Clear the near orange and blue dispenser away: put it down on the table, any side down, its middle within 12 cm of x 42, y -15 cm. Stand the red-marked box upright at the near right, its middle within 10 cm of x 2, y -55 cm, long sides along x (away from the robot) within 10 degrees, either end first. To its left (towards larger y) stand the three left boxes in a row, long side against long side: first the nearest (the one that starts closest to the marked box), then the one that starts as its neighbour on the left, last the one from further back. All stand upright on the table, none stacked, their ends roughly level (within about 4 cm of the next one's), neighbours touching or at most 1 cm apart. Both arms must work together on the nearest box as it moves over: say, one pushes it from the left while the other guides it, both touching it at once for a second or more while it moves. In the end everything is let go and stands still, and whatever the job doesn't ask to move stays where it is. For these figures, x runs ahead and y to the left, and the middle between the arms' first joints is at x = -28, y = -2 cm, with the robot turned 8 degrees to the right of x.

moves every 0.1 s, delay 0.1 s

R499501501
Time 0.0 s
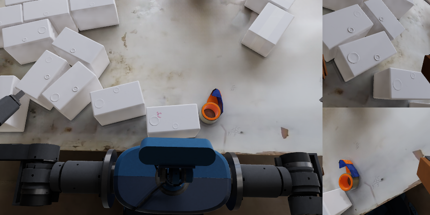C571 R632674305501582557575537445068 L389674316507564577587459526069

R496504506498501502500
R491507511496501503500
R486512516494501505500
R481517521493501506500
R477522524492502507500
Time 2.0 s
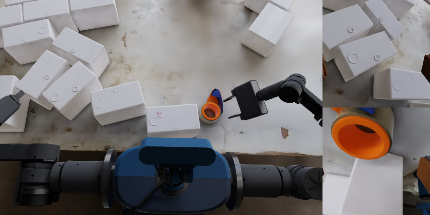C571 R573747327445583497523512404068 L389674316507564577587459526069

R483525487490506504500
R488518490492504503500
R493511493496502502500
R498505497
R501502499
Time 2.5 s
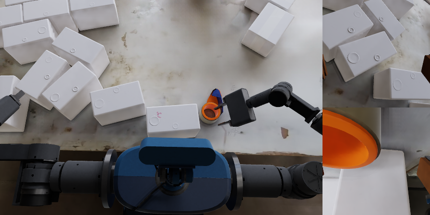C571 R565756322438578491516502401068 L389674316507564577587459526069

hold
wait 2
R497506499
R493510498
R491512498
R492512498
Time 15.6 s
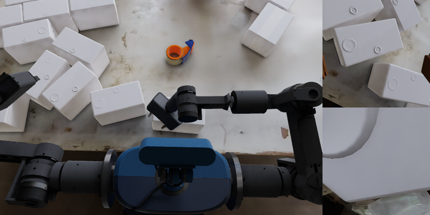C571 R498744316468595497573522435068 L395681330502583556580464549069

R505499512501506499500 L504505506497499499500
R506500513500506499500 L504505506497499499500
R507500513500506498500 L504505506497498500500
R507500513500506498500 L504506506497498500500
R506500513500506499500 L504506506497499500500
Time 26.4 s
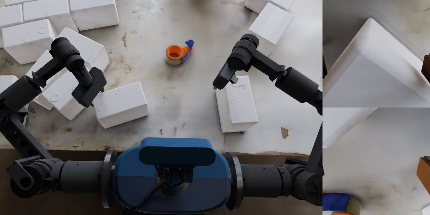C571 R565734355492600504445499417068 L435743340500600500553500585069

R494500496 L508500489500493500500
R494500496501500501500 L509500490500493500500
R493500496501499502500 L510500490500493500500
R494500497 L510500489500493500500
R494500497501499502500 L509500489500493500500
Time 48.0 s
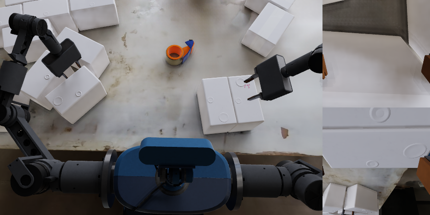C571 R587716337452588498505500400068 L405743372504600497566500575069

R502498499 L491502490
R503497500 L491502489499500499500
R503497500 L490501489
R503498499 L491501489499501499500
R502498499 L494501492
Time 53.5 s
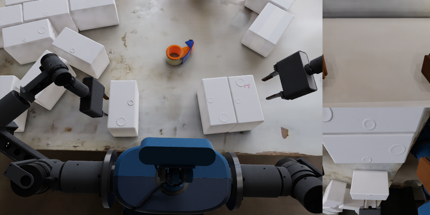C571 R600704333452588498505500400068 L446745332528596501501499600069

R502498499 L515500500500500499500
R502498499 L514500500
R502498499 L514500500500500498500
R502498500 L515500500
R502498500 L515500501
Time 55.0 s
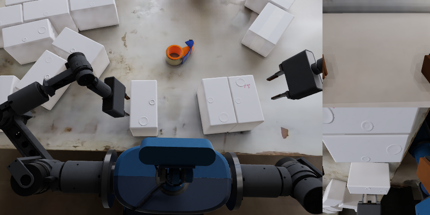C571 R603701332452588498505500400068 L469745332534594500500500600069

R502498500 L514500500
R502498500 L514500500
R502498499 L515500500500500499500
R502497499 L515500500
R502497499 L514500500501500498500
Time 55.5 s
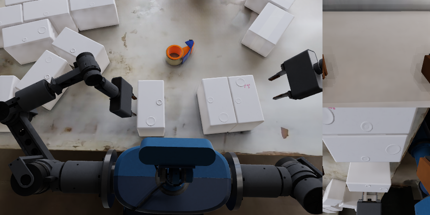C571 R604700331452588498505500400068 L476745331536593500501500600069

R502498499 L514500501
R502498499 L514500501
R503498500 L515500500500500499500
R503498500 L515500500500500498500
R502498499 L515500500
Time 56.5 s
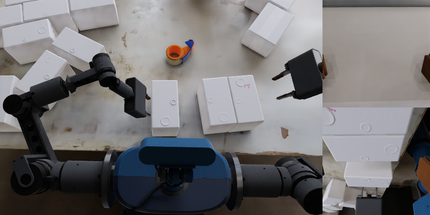C571 R606698330452588498505500400068 L491745331541591501500499600069

R502498500 L515500501500501499500
R502498499 L515500501
R503498499 L515500500500500498500
R503498499 L515500499
R502498499 L514500500
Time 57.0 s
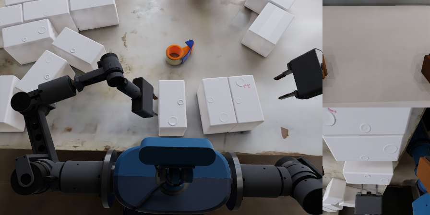C571 R607697330452588498505500400068 L499745331543590500501499600069

R502498500 L514500500500500499500
R502498500 L515500500
R502498499 L515500500500500498500
R502497499 L515501500
R502497499 L514501501
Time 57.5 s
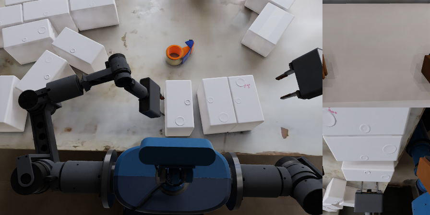C571 R609696330452588498505500400068 L506745331545589500500499600069

R502498499 L514500500500500499500
R502498499 L514500499500498498500
R503498500 L515500498500496498500
R503498500 L515500498500496499500
R502498499 L514500498500496499500
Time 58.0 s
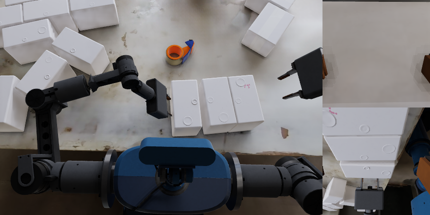C571 R610695329452588498505500400068 L514745331547588502496500600069

R502498499 L514500498501496499500
R502498499 L514500499501497499500
R502498499 L515500500
R502498499 L515500501500499498500
R503497500 L515500501
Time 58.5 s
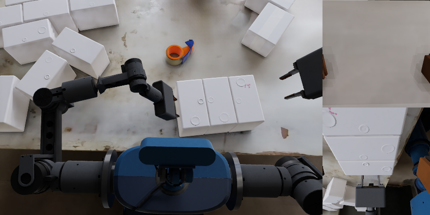C571 R611694329452588498505500400068 L521745330548588505491499600069

R502497500 L514500502
R501499500 L508500501
R501497499 L500495499
R500493499 L495489499
R500492500 L493487499
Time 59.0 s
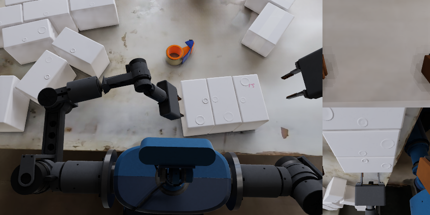C571 R612692329452588498505500400068 L525744330549587505491500600069

R500492500 L493488500
R500492500 L493488500
R500492500 L493488499
R500492500 L493487499
R500492500 L493488499
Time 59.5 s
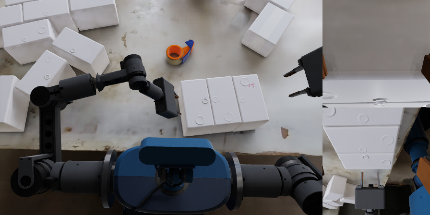C571 R612688329452588498505501400068 L521737330549587505490500600069

R500496500 L496493500
L499498500
hold
hold
L498498511500497499500
L491494540501489497500
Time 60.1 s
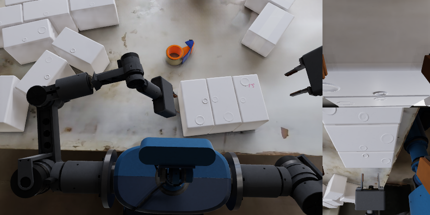C571 R612686329452588498505501400068 L520735330550587505490500599069

L477490578502478496500
L456487609503469495500
L429486629504462494500
L397489635503457495500
L431495577502475498500
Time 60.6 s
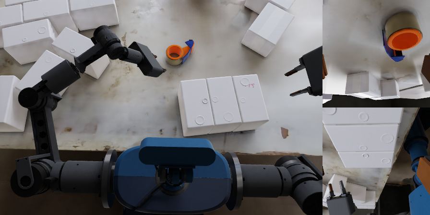C571 R612686329452588498505501400068 L497728382546581535441498581069

L416499569502474498500
L366502589502461497500
L402502557501473499500
L402505539500475499500
L364508541501466499500
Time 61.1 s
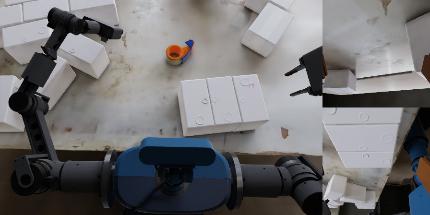C571 R612686329452588498505501400068 L448728421524579557408500540069

L352511529500465500500
L388510510500474500500
L433507502500484500500
L475503500500495501500
L496500500
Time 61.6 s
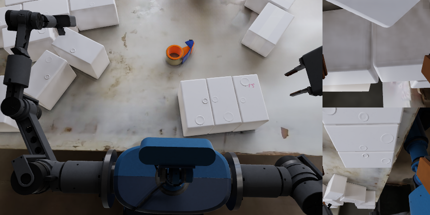C571 R612686329452588498505501400068 L394732433497578562400500496069

hold
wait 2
L500506500
L501512500
L501515500
L501514499
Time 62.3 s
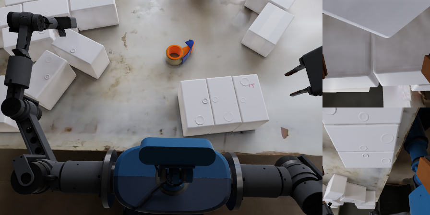C571 R612686329452588498505501400068 L394735433497578562400499496069

L501514499
L500508500
L502504494
L504503489
L503503488
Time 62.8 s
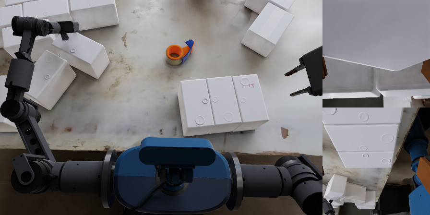C571 R612686329452588498505501400068 L395740431497578562400500496069

L506502491
L510500494499502500500
L513500494498503500500
L513500494499503499500
L512500494499503499500
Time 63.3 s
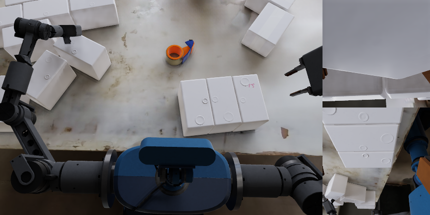C571 R612686329452588498505501400068 L400741427499579561400499499069

L512500494499503500500
L513500493499504500500
L513500493499504500500
L512500493499503500500
L512500494499503500500
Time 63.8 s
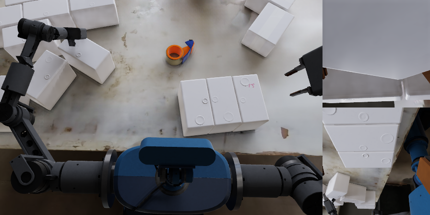C571 R612686329452588498505501400068 L406741424503580560400500505069

L512500493499503500500
L512500493499503500500
L512500493499504500500
L512500493499504500500
L512500493499503500500
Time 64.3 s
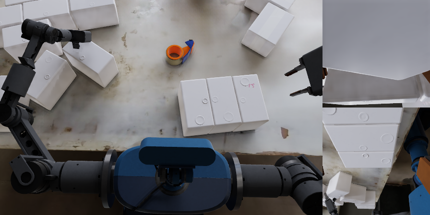C571 R612686329452588498505501400068 L412741420506581558401500511069

L512500492499503500500
L511500492498503500500
L511500492498503500500
L512500492499504500500
L512500492499504500500
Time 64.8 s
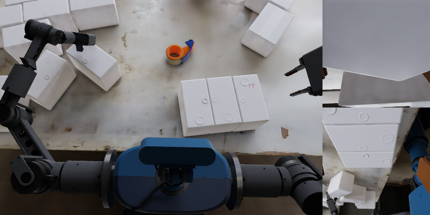C571 R612686329452588498505501400068 L418741416510582556401500517069

L511500492499503500500
L511500492499503501500
L511501491499504501500
L512500491499504500500
L511500492499503500500
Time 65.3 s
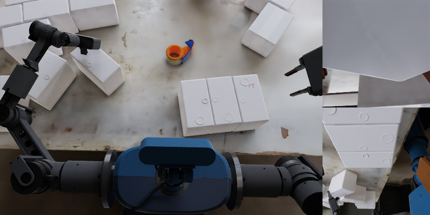C571 R612686329452588498505501400068 L424741411513583554403499524069

L510500491499503500500
L511500491499504500500
L511500491499504500500
L511500490499503500500
L510500491499503501500
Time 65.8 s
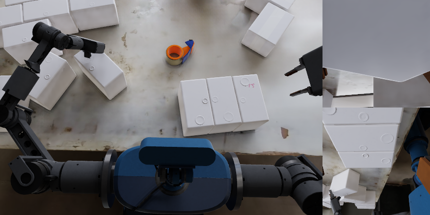C571 R612686329452588498505501400068 L430741406516584551405500530069

L510500491499503501500
L510500490499504500500
L510500490498504500500
L510500490498503500500
L510501490499503500500
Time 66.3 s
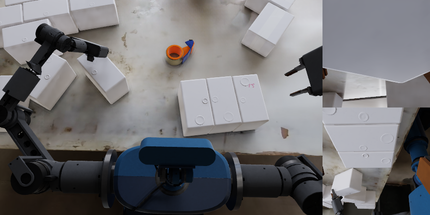C571 R612686329452588498505501400068 L435741401518586548407500536069

L509501490499504501500
L509500490499504501500
L510500489499504500500
L510500489499503500500
L509500490499503500500
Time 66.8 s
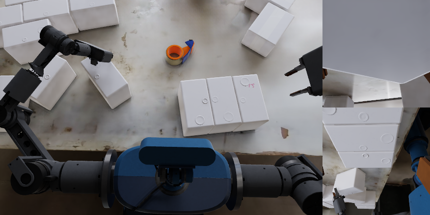C571 R612686329452588498505501400068 L440741395521587545409500542069

L509500490499504501500
L509500489499504501500
L509500488499503500500
L509500488499503500500
L508500490499504501500
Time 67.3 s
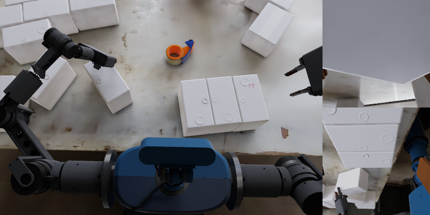C571 R612686329452588498505501400068 L445741389523588542412499548069

L508500489499504501500
L508500488499503500500
L508500488499503500500
L508500488499504501500
L508500489499504501500
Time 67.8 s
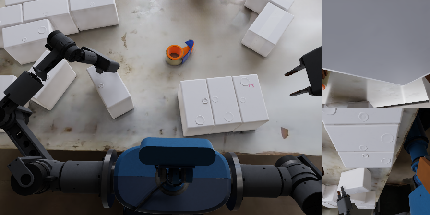C571 R612686329452588498505501400068 L449742383524589539416499554069

L507500489499503500500
L507500488499503500500
L507500487499504501500
L507500487499504501500
L507500488499503501500
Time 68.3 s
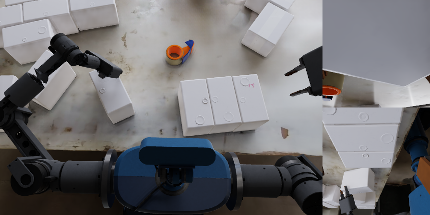C571 R612686329452588498505501400068 L452742377526590536419500559069

L507500488499503501500
L507500488499504500500
L507500488499504500500
L507500487499503501500
L506500487499503501500
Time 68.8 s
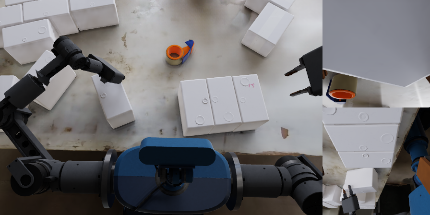C571 R612686329452588498505501400068 L456742370527591533423500564069

L505500488499503501500
L506500488499504501500
L506500487499504500500
L506500487499503500500
L505500487500503501500
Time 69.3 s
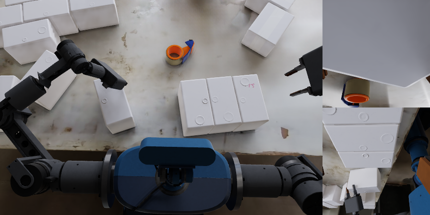C571 R612686329452588498505501400068 L459742363528591529427500569069

L505500487500503501500
L505500487499504501500
L505500487499504501500
L505500487499503501500
L505500487499503500500
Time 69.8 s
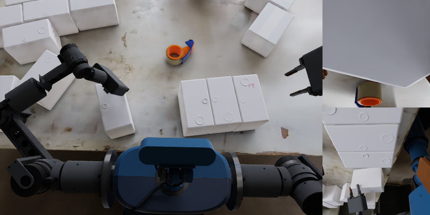C571 R612686329452588498505501400068 L461742357528592527432499573069

L504500487499503500500
L504500487499503501500
L504500487499503501500
L504500488500503501500
L503500489500503501500
